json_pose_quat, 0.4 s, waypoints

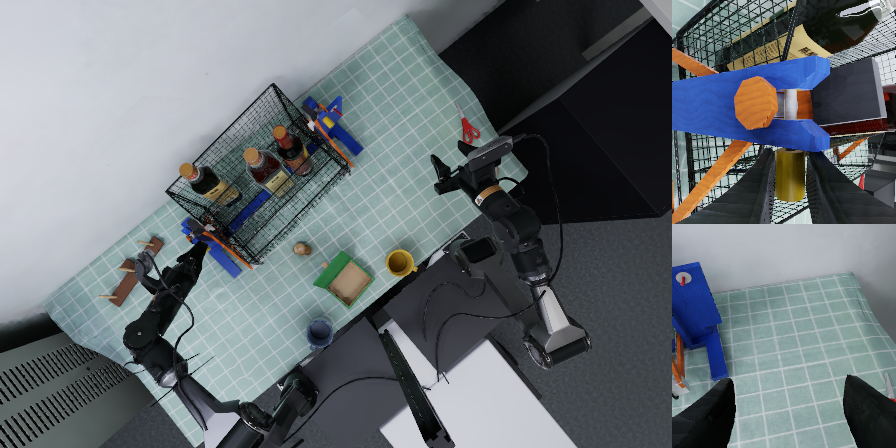R 244 -345 290, 80 -16 -58, -21 -98 0, 59. L 425 213 241, 42 -67 -61, 8 -64 76, 15. Camera 252 -44 1085, 3 -2 -100, -63 -78 0
{"right": {"position": [0.244, -0.345, 0.290], "rotation": [0.046, 0.885, -0.093, 0.455], "gripper": 0.059}, "left": {"position": [0.425, 0.213, 0.241], "rotation": [0.405, 0.888, 0.125, 0.178], "gripper": 0.015}}

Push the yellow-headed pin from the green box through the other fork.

{"right": {"gripper": 0.060}, "left": {"position": [0.440, 0.212, 0.240], "rotation": [0.410, 0.883, 0.135, 0.187], "gripper": 0.012}}
